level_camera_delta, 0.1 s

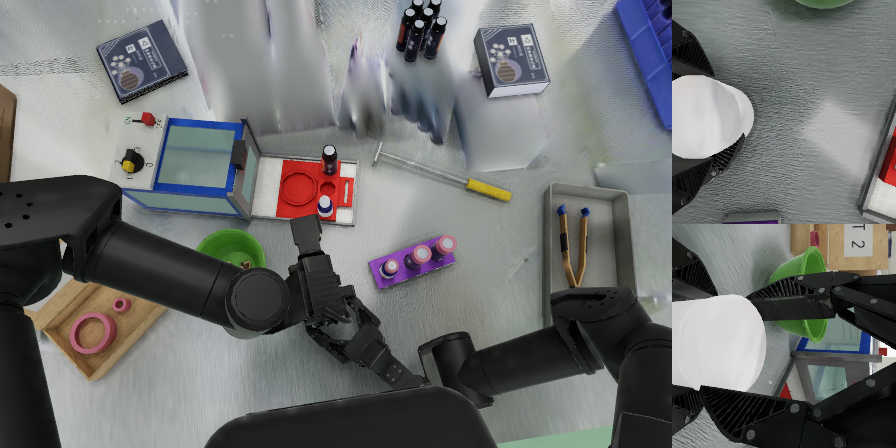R -31 809 59, -71 32 63, 66 0 75, 72. L -24 765 54, 1 100 0, 97 -1 23, 73. Camera 830, 0 96 27, 100 0 0

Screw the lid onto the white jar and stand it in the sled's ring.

R500500500500500500492 L499504501500519500459
